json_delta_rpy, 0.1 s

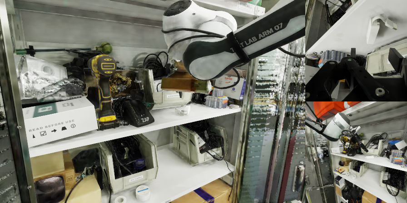R 701 -2 400, 45 -51 -74, 74 67 -1, 55. Camera 168 436 527, 86 -45 -22, -46 -89 1

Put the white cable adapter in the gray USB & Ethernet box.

{"arm": {"position": {"x": 5.0, "y": -2.9, "z": -10.8}, "rotation": {"roll": -0.3, "pitch": 0.1, "yaw": 0.1}, "grip": 0.47}}
